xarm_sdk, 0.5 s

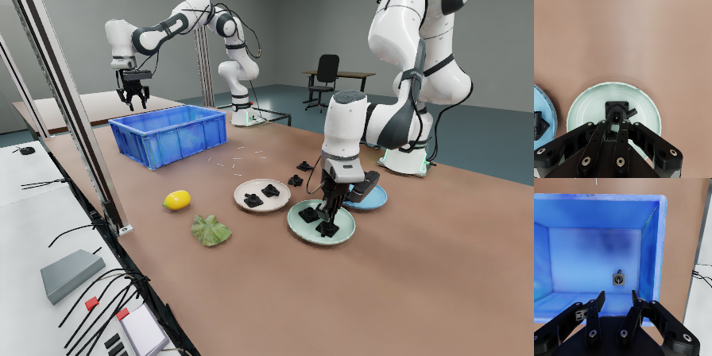R 657 -528 227, 1 1 -100, 99 12 1, 60. L 571 476 35, 0 0 -100, 100 0 0, 18. Camera 1082 696 479, -64 -59 -49, -67 74 0
right.set_servo_cartesian([657.0, -528.3, 226.6, 179.2, -0.5, 97.0])
right.set_gripper_position(571)
left.set_servo_cartesian([571.1, 475.6, 34.7, 180.0, 0.2, 90.0])
left.set_gripper_position(172)

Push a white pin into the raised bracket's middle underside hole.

right.set_servo_cartesian([631.9, -469.1, 259.0, 180.4, 0.0, 97.9])
right.set_gripper_position(518)
left.set_servo_cartesian([569.6, 475.6, 51.7, 180.0, -0.1, 90.0])
left.set_gripper_position(3)
